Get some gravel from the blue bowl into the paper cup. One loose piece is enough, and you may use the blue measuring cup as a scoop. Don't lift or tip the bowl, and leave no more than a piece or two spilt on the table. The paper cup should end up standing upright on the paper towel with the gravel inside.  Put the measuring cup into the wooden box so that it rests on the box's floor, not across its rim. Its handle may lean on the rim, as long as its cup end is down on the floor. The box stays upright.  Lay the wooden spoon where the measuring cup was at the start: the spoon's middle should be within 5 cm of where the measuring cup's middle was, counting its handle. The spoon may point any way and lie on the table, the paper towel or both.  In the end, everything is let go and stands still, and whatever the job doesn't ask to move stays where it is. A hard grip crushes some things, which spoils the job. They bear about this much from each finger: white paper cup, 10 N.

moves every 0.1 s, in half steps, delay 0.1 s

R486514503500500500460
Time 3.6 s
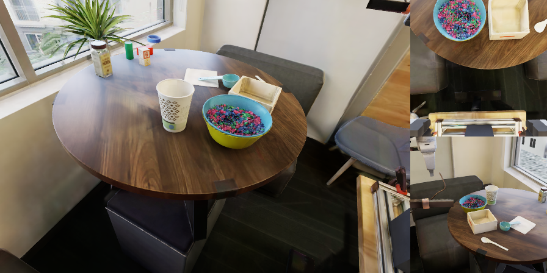C541 R587516347498600501550500587079e688433289

R472528503500500500460
R452550506499500499467
R435572506499500496488
R431580505497500494507
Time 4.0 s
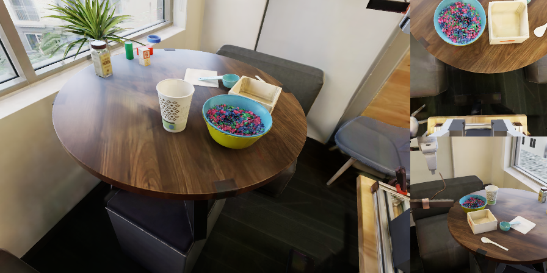C541 R584518348495600502550500587024e686432290

R424586504496502493500
R418584504496502493500
R414580505494502494500
R411582505494504494500
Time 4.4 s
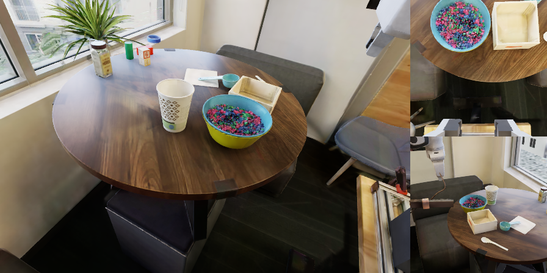C541 R575528350496600503549499587027e673427297

R411582505494504494500
R414584505494504494500
R412584504494502494500
R414586505496502496500
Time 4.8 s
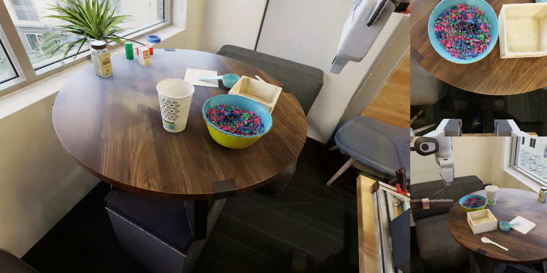C541 R565538351497600502549500587027e658426306

R414584505496504496500
R414586505497504494500
R412586507
R414586508
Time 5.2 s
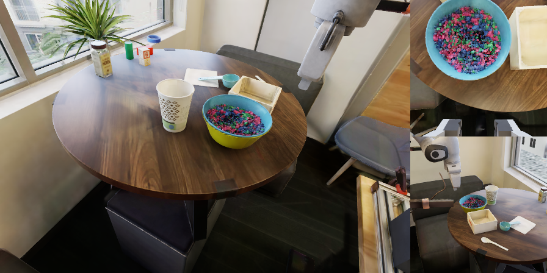C541 R554548352498600500550501587027e643428313

R417584508
R424580509
R431572508
R441562506
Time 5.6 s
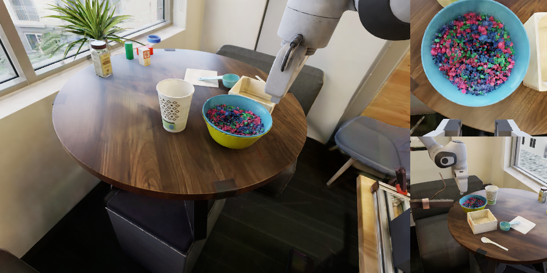C541 R544558354499600500550501586027e630433320

R455548503
R462540502
R467534502
R470532502
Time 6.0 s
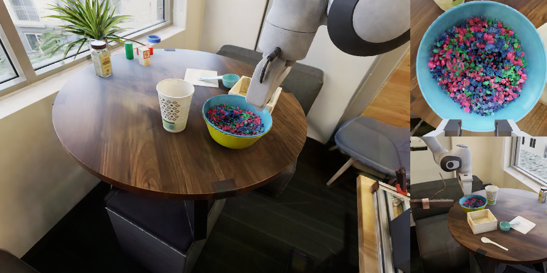C541 R539564354499600499550501586027e622437323

R473532502
R475532500
R475532500
R476532502
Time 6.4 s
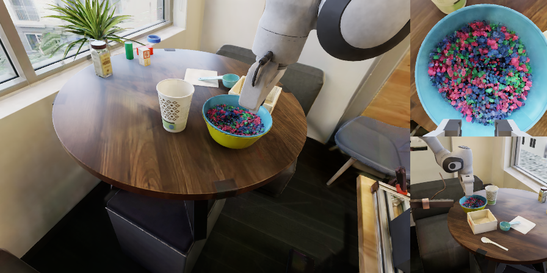C541 R536566355499600499550501586027e620439324

R477530500
R482526502
R486522500
R489518500
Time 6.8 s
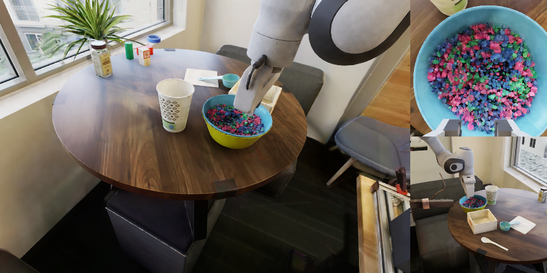C541 R534567355499600499550501586027e618440325

R490516499
R492516500
R492516500
R493516499
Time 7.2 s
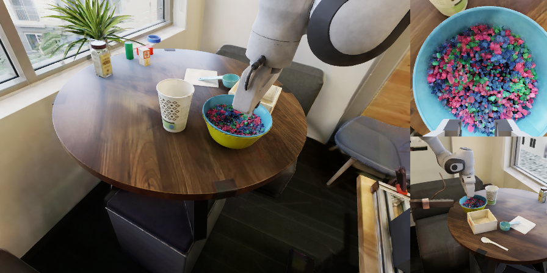C541 R534568355499600500550501586027e617440325

R494512500
R496508501
hold
hold
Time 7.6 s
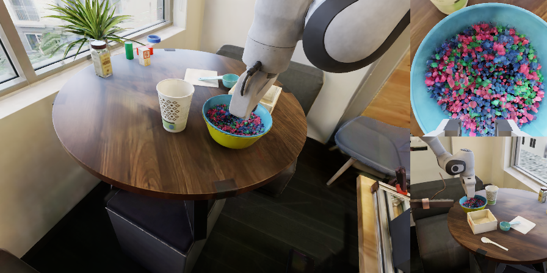C541 R533570355500600500551500586027e616442326

R501496501
R504496501
R504496501
R503496500
R504496499
R503496497
R503496497
R504496499
R504496499
R504496499
R504496499
R504496499
R504496499
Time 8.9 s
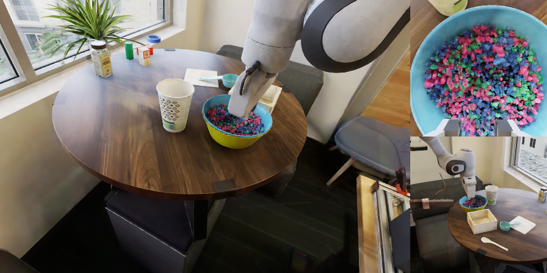C541 R533570355500600500551500586027e615442326

R504498499
R504500499
R506500497
R504500499
hold
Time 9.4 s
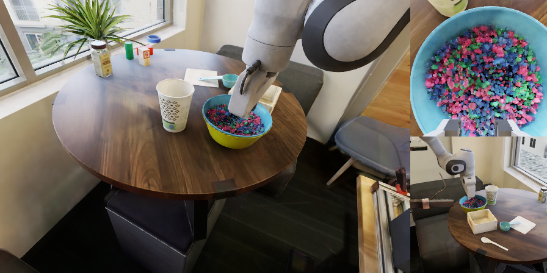C541 R533570355500600500551500586027e616442326

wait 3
R496518501
R492534503
R489536503
R487546504
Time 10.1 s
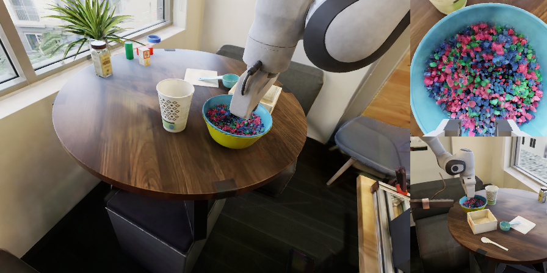C541 R533570355500600500551500586027e615442326

R484550504500498500500
R483546506
R480542506
R479538507
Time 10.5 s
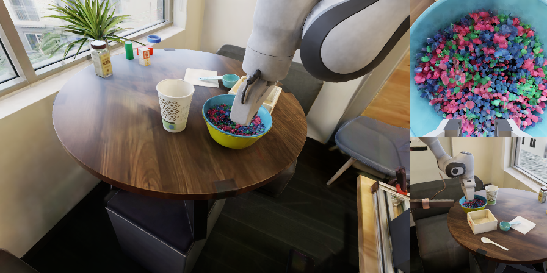C541 R534574354502600500550499587027e614443326

R477534509
R477536509
R477536509
R477536506
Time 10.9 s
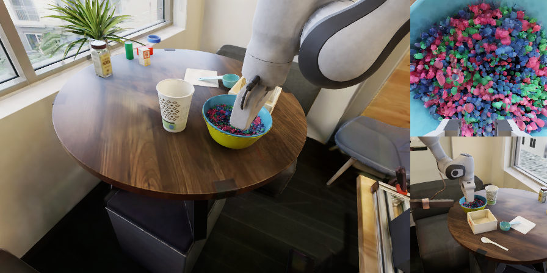C541 R535577354502600500550499587027e612444327

R476532507
R476526507
R476522507
R476520510
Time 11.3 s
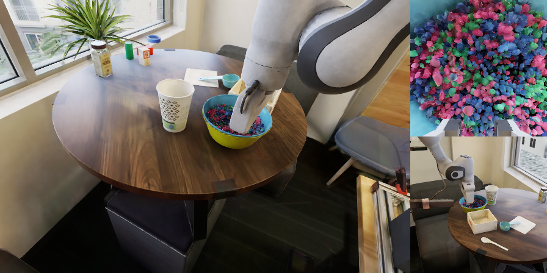C541 R535579354502600500550499587027e611445327

R476520510
R476520510
R479518507
R484516504
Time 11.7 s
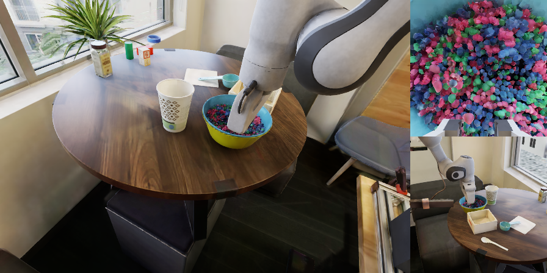C541 R533580355501600500550499587027e610446328

R492510503
hold
R503502497
R506502497
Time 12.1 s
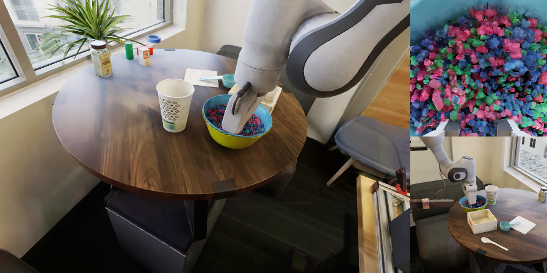C541 R531581356500600500550500587027e609448328

R506502497
R506502497
R506502497
R506502497
R506502497
R506502497
R506502497
R506502497
R504500499500498500495
R504496499500498500495
R503496497500498500495
R503496497500500500495
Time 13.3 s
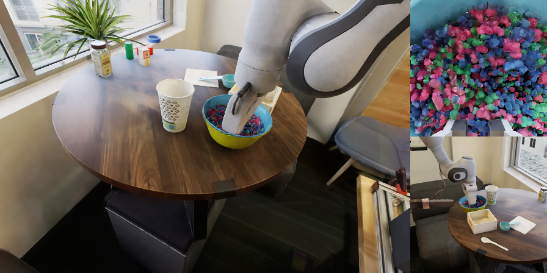C541 R531581356500600500550499587018e609448328

R504480499500500500495
R504464499500500500495
R497438500500500500495
R492410500500500500495
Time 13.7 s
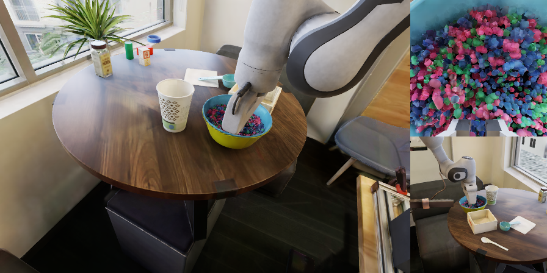C541 R531580356500600500550499587011e609447328

R483394503499500501495
R475390503
R476412502
R484438499
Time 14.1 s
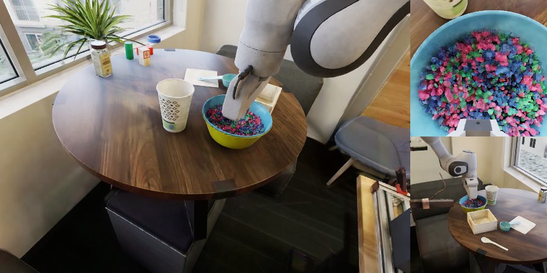C541 R530571357501600501549498587000e613444327

R500500500500500500500
R500500500
hold
R494490503
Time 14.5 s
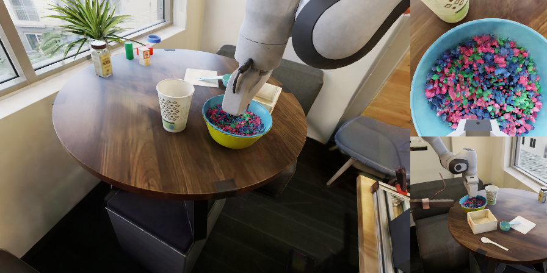C541 R530570356502600501549498587000e614443326

R492482503
R490480504
R490480504
R494482503
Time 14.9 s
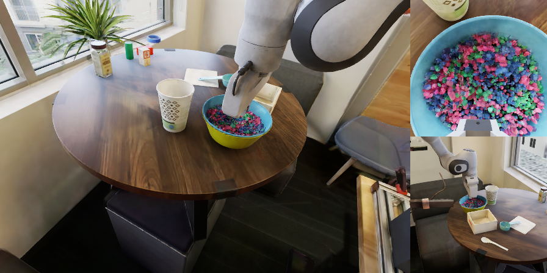C541 R530570356501600501549498587000e613443326

R497484503
R500490500
R503494500
R504500499
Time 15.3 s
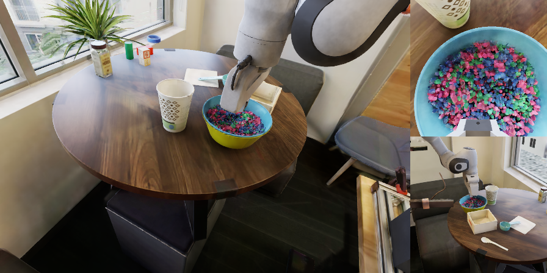C541 R528568357500600502549498587000e614443326

R506502497
R506502497
R504502499
hold
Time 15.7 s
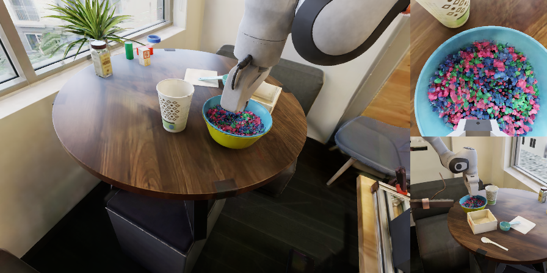C541 R529568357500600502549498587000e614443326

hold
hold
R492500520500496500528
R484500540499492501528
R472510560499486501517
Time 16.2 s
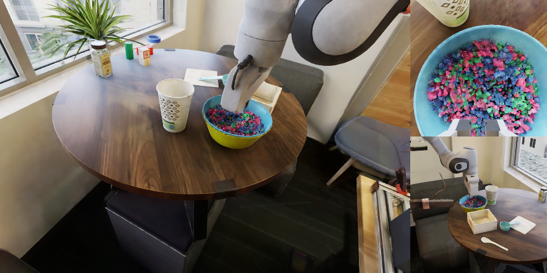C541 R529568357501600502549498587011e614443326

R466520573499482501500
R463532573499480501500
R467534554499484501500
R472544534497486500500
